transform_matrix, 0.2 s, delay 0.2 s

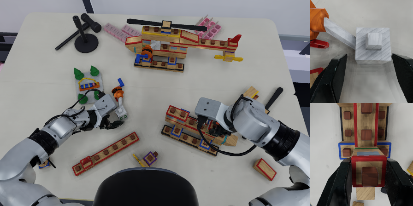R 256 -171 111, 9 21 -97, 92 -39 0, 31. L 324 124 25, 36 -61 -70, -86 -51 0, 55. Camera 63 -5 700, 42 1 -91, 1 -100 0
right matrix: 0.383 0.919 0.090 0.256 0.895 -0.394 0.208 -0.171 0.226 0.001 -0.974 0.111; gripper: 0.031
left matrix: 0.363 -0.859 0.361 0.324 -0.604 -0.512 -0.611 0.124 0.709 0.004 -0.705 0.025; gripper: 0.055

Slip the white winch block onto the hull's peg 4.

right matrix: 0.384 0.919 0.090 0.256 0.895 -0.394 0.207 -0.171 0.226 0.001 -0.974 0.111; gripper: 0.000
left matrix: 0.363 -0.860 0.359 0.324 -0.610 -0.510 -0.606 0.125 0.704 0.000 -0.710 0.019; gripper: 0.052
